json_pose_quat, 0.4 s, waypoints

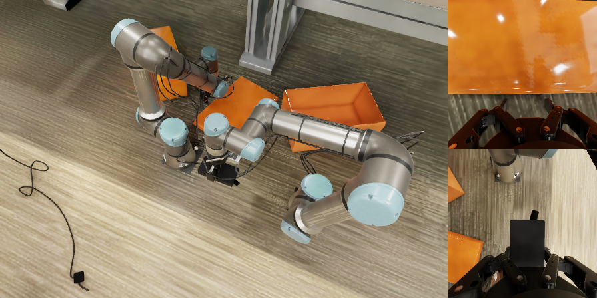R -96 59 213, 0 0 -100, -100 -1 0, 77. L 382 326 11, 0 1 -100, -96 26 0, 87. Camera -605 -205 1298, 48 22 -85, 42 -91 0
{"right": {"position": [-0.096, 0.059, 0.213], "rotation": [0.000, 0.710, -0.705, 0.000], "gripper": 0.077}, "left": {"position": [0.382, 0.326, 0.011], "rotation": [0.002, -0.607, 0.795, 0.003], "gripper": 0.087}}

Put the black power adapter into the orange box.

{"right": {"position": [0.060, -0.015, 0.234], "rotation": [0.001, 0.783, -0.622, 0.000], "gripper": 0.057}}
